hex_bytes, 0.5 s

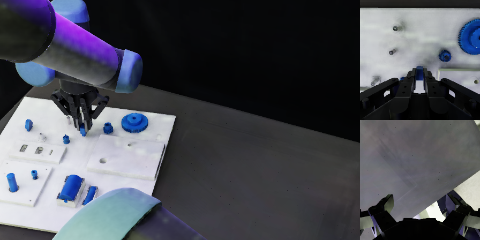R 316 601 571, -1 100 -1, 47 0 -88, 85. L -218 863 986, -1 100 -1, 98 1 -19, 11. Camera 911, 0 66 76, 100 0 0

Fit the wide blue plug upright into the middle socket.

8008008008008008000025995607A1800800800FEF
